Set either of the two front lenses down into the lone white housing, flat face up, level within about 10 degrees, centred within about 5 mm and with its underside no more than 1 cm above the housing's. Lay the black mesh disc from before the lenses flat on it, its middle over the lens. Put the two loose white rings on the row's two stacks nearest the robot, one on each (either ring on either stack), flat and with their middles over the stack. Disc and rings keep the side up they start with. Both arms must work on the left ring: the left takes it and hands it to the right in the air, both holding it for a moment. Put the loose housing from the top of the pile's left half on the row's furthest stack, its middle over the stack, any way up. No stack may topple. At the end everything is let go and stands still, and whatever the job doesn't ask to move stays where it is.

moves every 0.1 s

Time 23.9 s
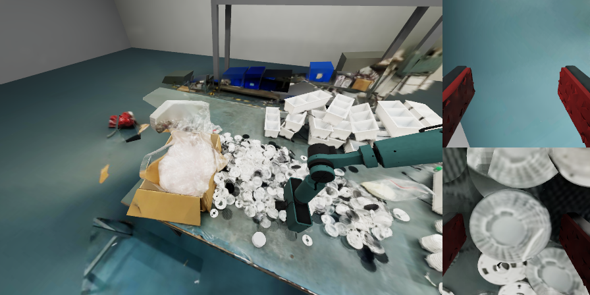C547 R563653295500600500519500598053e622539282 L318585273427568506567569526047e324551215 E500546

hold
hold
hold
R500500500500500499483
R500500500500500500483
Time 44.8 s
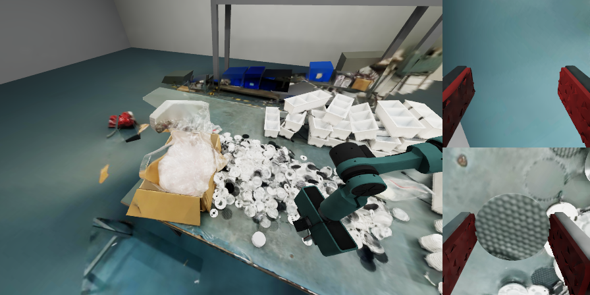C547 R567633277500600500484500599040e631529277 L318585273427568506567569526047e324551215 E500546

R502472495e508483490
R500495500
hold
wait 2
R507500505500502500500e505499497
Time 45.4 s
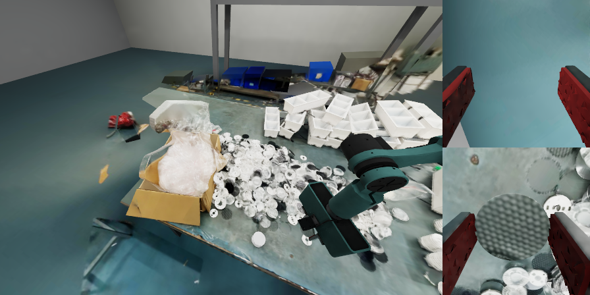C547 R568629277500600500484500599040e634525274 L318585273427568506567569526047e324551215 E500546

R526502520500509498500e517498490
R552504537499518497500e531497482
R578504546499525497500e543497471
R601503547499531497500e549497461
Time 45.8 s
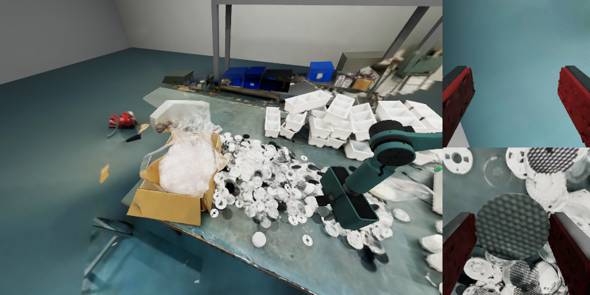C547 R594631293504600498513502599040e648524264 L318585273427568506567569526047e324551215 E500546

R619501538499534499500e550497453
R632499524501535500500e549499446
R634497506502534501500e543501442
R625496489502532502500e535503444
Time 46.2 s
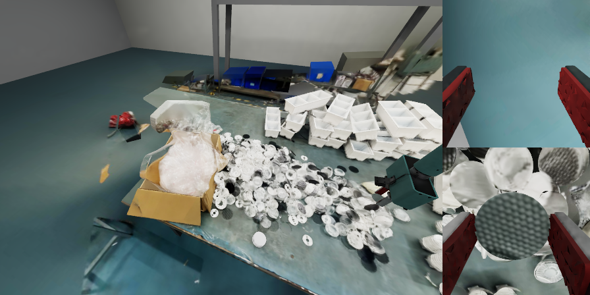C547 R649630301502600497560501580040e667524243 L318585273427568506567569526047e324551215 E500546

R607497478503527502500e527504450
R582498476503520501500e518503461
R548498483501513500500e510503477
R517499493500505500500e503501492
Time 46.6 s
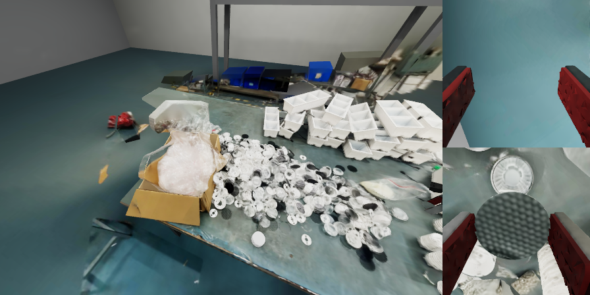C546 R676619302500600500578500563040e672515236 L316575280427568506567569526047e321540222 E500546

R503500499
hold
hold
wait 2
R498512503e499503507
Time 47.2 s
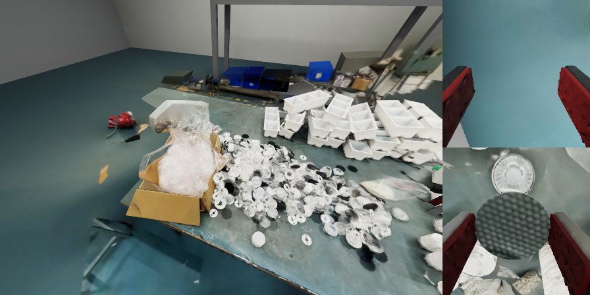C546 R676620302500600500578500562040e672515237 L316575280427568506567569526047e321540222 E500546

R494539508e496512522
R492559508e493520532
R494550504e494519526
R497523500e497509511
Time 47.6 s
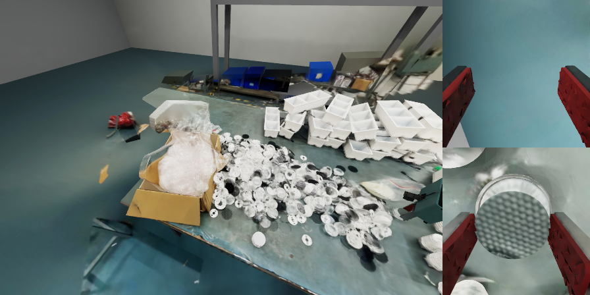C547 R677649296500600499578501562040e673532238 L318585273427568506567569526047e324551215 E500546

R499505499
hold
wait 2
R500501501
R501502501
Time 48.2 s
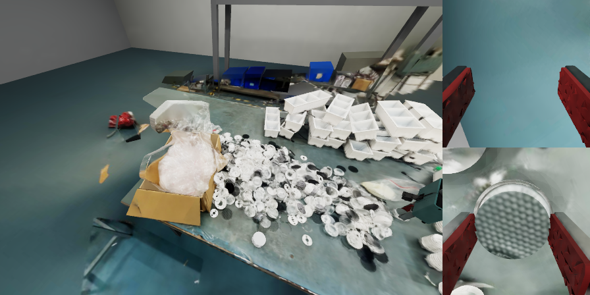C547 R677650296500600499578501562040e672532239 L318585273427568506567569526047e324551215 E500546

R501503500
R500503500
R500502501
R500502501
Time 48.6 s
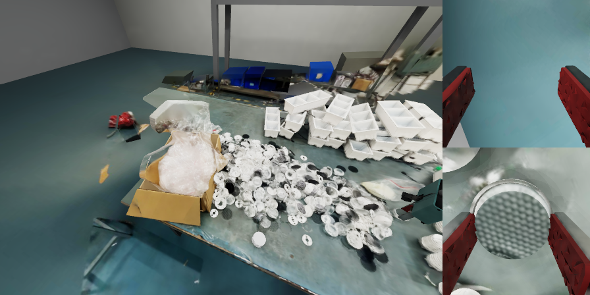C547 R677651296500600499578501562040e672533239 L318585273427568506567569526047e324551215 E500546

R500502500
R500503500
R499503501
hold
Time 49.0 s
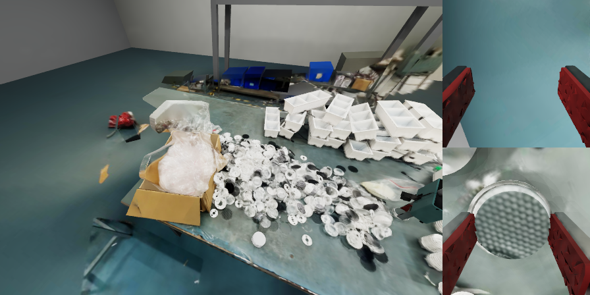C547 R677651297500600500579501562040e672533239 L318585273427568506567569526047e324551215 E500546

hold
hold
R500499500
R500496500
R500497500
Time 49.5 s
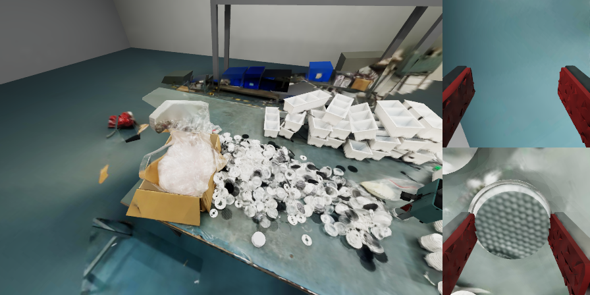C547 R677651297500600500578500562040e672533239 L318585273427568506567569526047e324551215 E500546

hold
hold
hold
R500500501500500500514
R500499501500500500505
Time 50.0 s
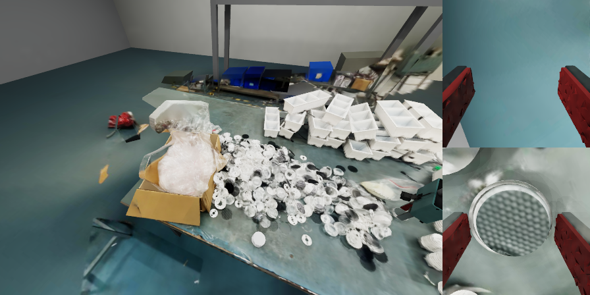C547 R677651297500600500578501562047e672533239 L318585273427568506567569526047e324551215 E500546

hold
hold
hold
hold
R495486500e501493494
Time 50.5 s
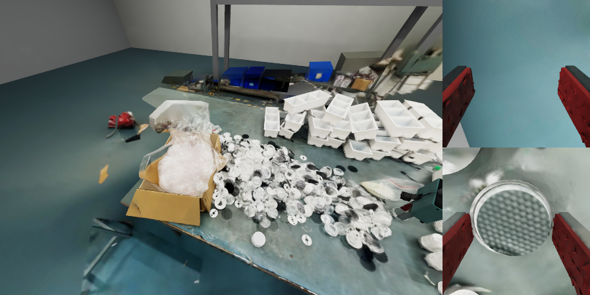C547 R676650296500600499578501562045e672532238 L318585273427568506567569526047e324551215 E500546

R486457499e502480481
R483438495e503473472
R489449495e503480475
R497477500e501492489
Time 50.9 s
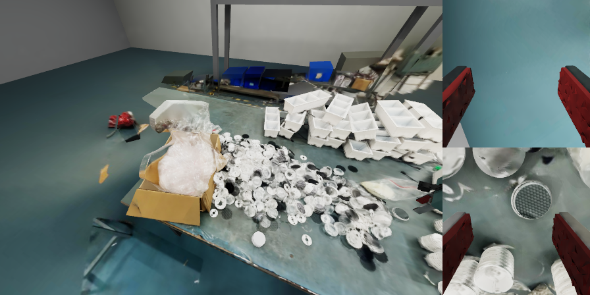C547 R671629295500600500578500562045e673524230 L318585273427568506567569526047e324551215 E500546

R500496501
hold
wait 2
R495500501e499500502
R480502503499497499500e496499509
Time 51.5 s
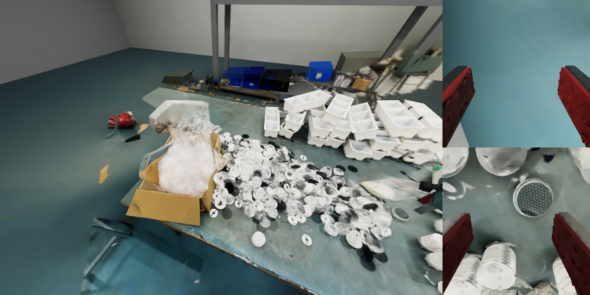C547 R669629295500600499578501562045e673524231 L318585273427568506567569526047e324551215 E500546

R462504505497493498500e492499519
R446506506496490498500e488500527
R433508504496487498500e484501533
R423509499497485497500e481502536
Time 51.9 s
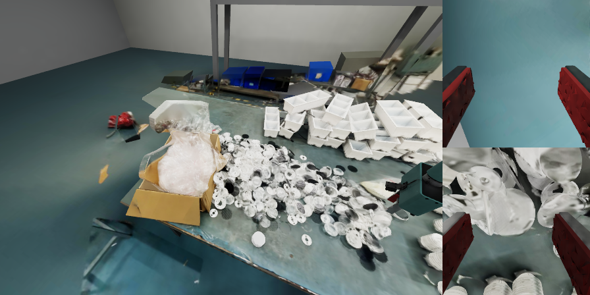C547 R645632296504600494568501574045e667524242 L318585273427568506567569526047e324551215 E500546

R417508493498484498500e478504538
R414507487499483499500e475506539
R415506481501483500500e472508538
R418504475502483502500e472509535
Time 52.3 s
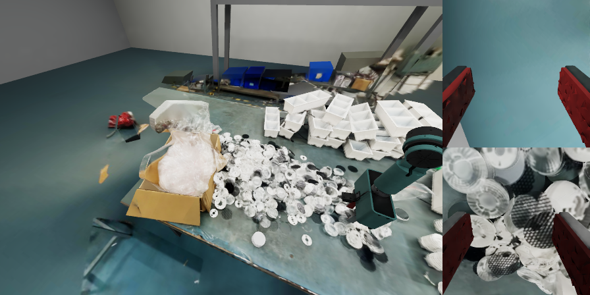C547 R608635289507600496548500588045e657526258 L318585273427568506567569526047e324551215 E500546

R426501471502485503500e472510531
R435499470502486504500e474510527
R447498473501488504500e477509522
R462497479501492504500e483507515
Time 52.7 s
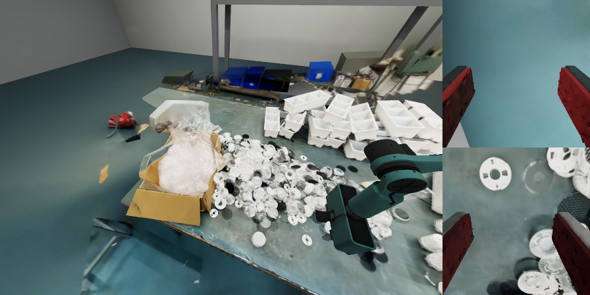C547 R582635278502600499531500595045e647530268 L318585273427568506567569526047e324551215 E500546

R478498487501496503500e491504508
R493500496e496502504
hold
hold
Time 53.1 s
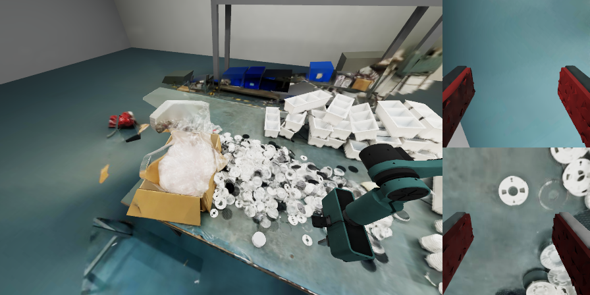C547 R579634275500600500529500596045e644532271 L318585273427568506567569526047e324551215 E500546

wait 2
R499520502e494511507
R498556502e484532518
R499562498e483537518
R500531495e491520509
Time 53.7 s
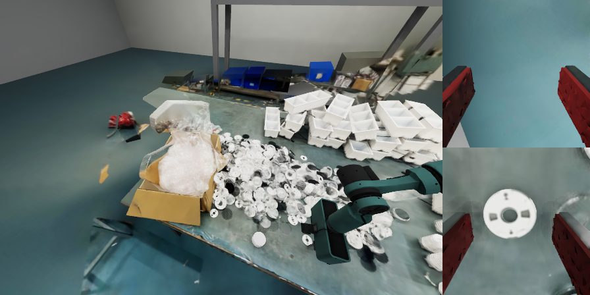C547 R579653275500600500529500596045e640541275 L318585273427568506567569526047e324551215 E500546

R500506498
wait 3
R499501500
R499502500
R500502500
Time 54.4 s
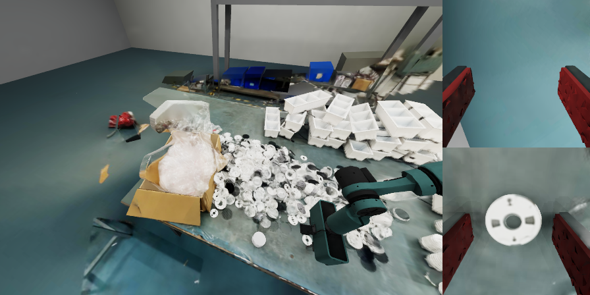C547 R578654275500600500529500596045e640542276 L318585273427568506567569526047e324551215 E500546

R499503500
R499503501
R499503500
R499502500
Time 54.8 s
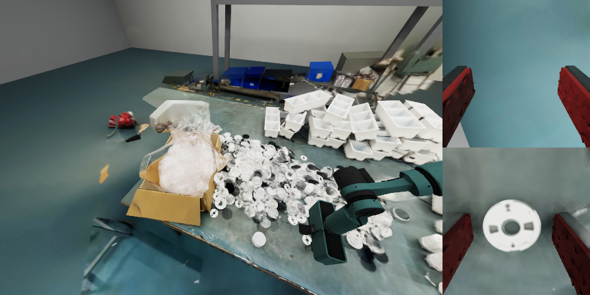C547 R578655275500600500529500596045e639543276 L318585273427568506567569526047e324551215 E500546

R500502500
R500503500
R499503500
R499502500
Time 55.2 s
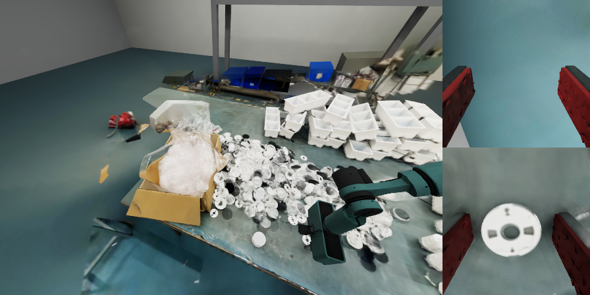C547 R577655276500600500529500596045e639543276 L318585273427568506567569526047e324551215 E500546

hold
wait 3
R500501500500500500495
R500500500500500500495
R500500500500500500491
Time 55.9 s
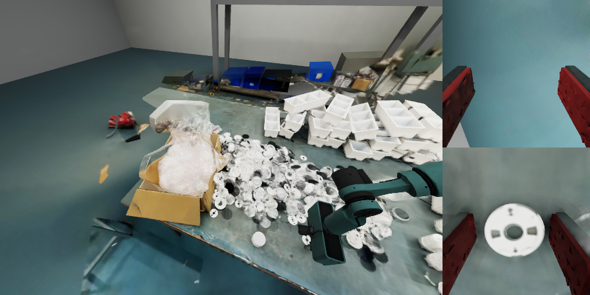C547 R577655275499600500529500596039e639543276 L318585273427568506567569526047e324551215 E500546

R500501501500500500491
R500501501500500500491
R500500501500500499492
R500500500500500499493
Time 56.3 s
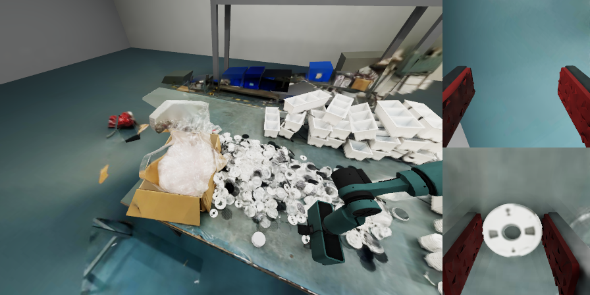C547 R577655275500600500529500596033e638543276 L318585273427568506567569526047e324551215 E500546

R500501500500500500495
R500501501500500500495
R500500500500500500506
hold
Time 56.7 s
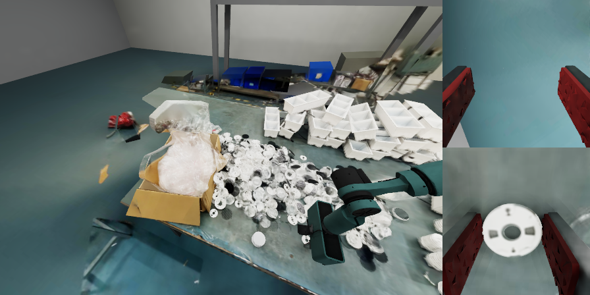C547 R577655275500600500529500596033e639543276 L318585273427568506567569526047e324551215 E500546

hold
hold
R502483501e505489496
R505446498e516465485
R507422492e523451474
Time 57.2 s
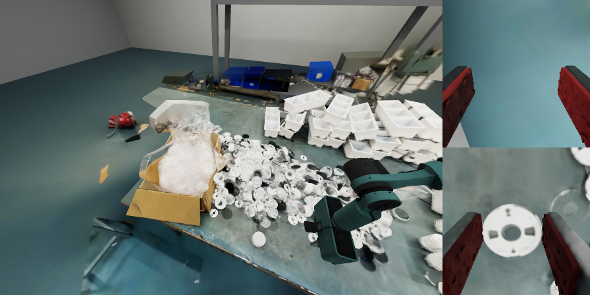C547 R579641274500600499529501596033e642536273 L318585273427568506567569526047e324551215 E500546

R506437490e518462477
R503473495e507484489
R501495499
hold
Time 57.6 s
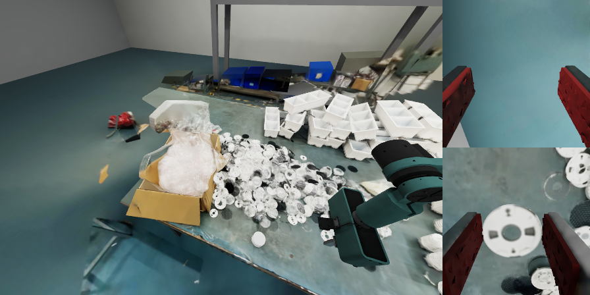C547 R580629272500600500529500596033e647527267 L318585273427568506567569526047e324551215 E500546

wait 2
R503500502e502499498
R514499508501501499500e509498492
R529497515502503497500e518495484
R543495520502505496500e525494475
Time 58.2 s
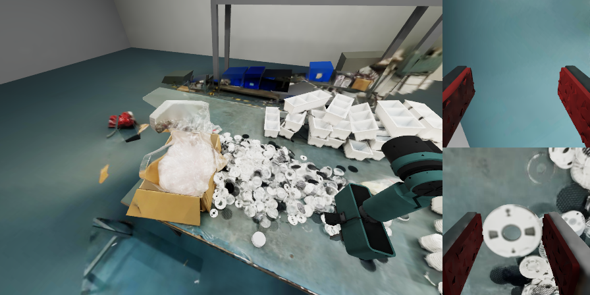C547 R588628277502600502531498595033e652526262 L318585273427568506567569526047e324551215 E500546

R556494522502506496500e532493466
R567493520501507497500e535493457
R576491515501508497500e536494449
R582490507501508497500e534497444
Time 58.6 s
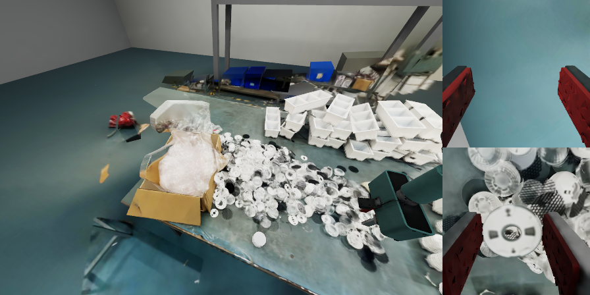C547 R619625285508600503539494592033e666523243 L318585273427568506567569526047e324551215 E500546

R584490497500509498500e532500439
R584492487500509499500e527503436
R579495476499509501500e522506433
R571498468499509503500e516509435
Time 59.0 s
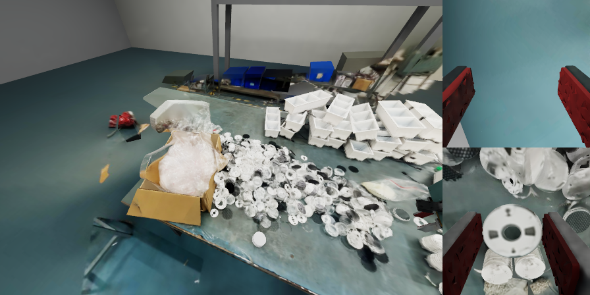C547 R654622278509600501549495587033e677525216 L318585273427568506567569526047e324551215 E500546

R563500464499508503500e511511438
R553503462499507504500e505512444
R542506462500506504500e501512451
R531505467500505504500e500513459
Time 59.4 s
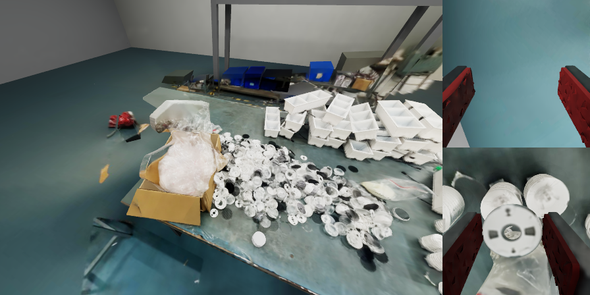C547 R676624262503600500557498582033e680530194 L318585273427568506567569526047e324551215 E500546

R520504475500504504500e499510471
R511503486501502502500e499505484
R504501495e499502494
hold
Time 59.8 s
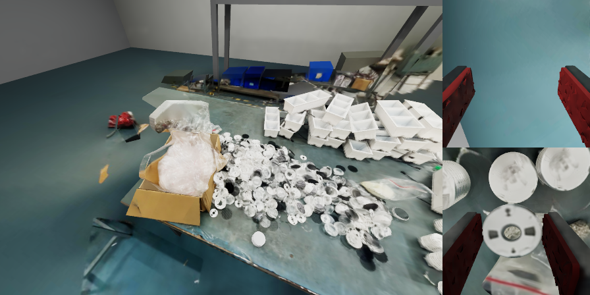C547 R680625257500600500560500580033e680532187 L318585273427568506567569526047e324551215 E500546

hold
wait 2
R497509503e501498507
R492530506e502495520
R488543505e502495528
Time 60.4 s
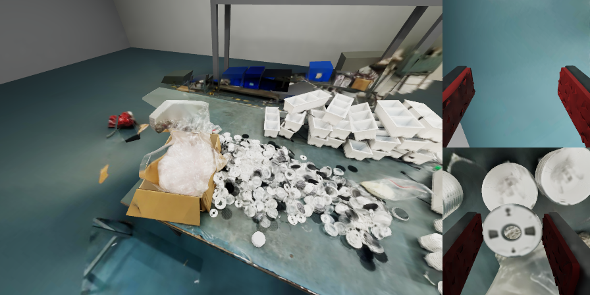C547 R678633259500600501560499580033e680531190 L318585273427568506567569526047e324551215 E500546

R490535502e501497523
R496515501e500499511
R499503500
hold
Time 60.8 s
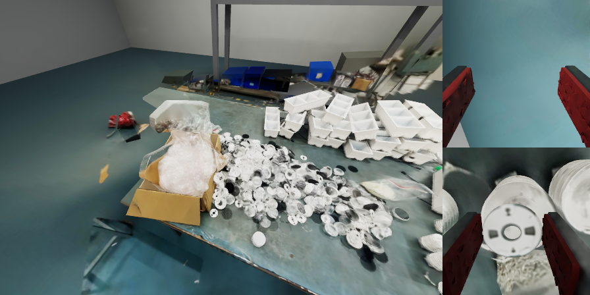C547 R676639259500600500559500580033e680530195 L318585273427568506567569526047e324551215 E500546

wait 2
R500501500
R500502500
R499502500
R499502501
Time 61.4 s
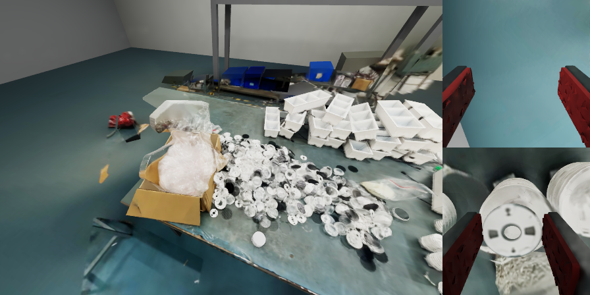C547 R675640259500600501559499580033e680530196 L318585273427568506567569526047e324551215 E500546

R500502501
R500502501
R499503500
hold
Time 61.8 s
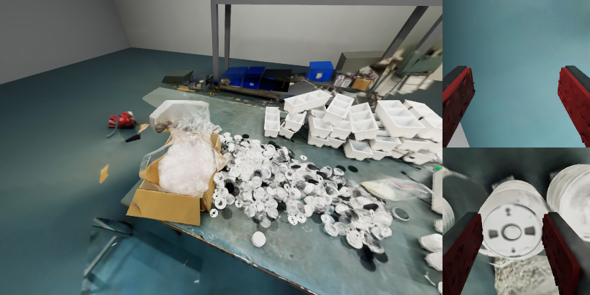C547 R675641259500600501559500580033e680530197 L318585273427568506567569526047e324551215 E500546

hold
hold
hold
R500500500500500500514
R500499500500500500509
